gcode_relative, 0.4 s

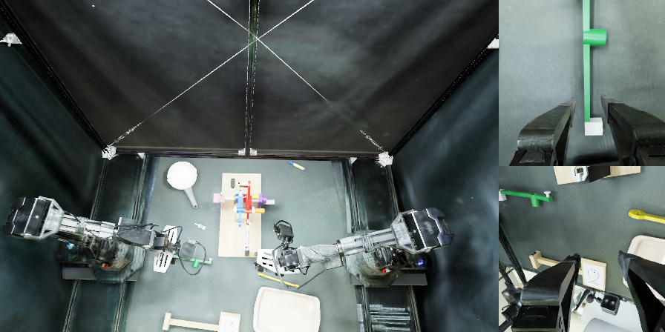R -62 -51 162, 1 47 -88, -13 -88 -46, 37. L -8 246 63, -4 -23 -97, -99 14 1, 26. Camera -218 11 1249, 43 -1 -90, 2 -100 2

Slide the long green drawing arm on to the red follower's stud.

T1 G91 G1 X0.0 Y0.0 Z0.0 A0.0 B0.0 C0.0 S37.5
T2 G91 G1 X-1.0 Y-6.9 Z-32.9 A-0.1 B0.1 C-0.2 S26.0
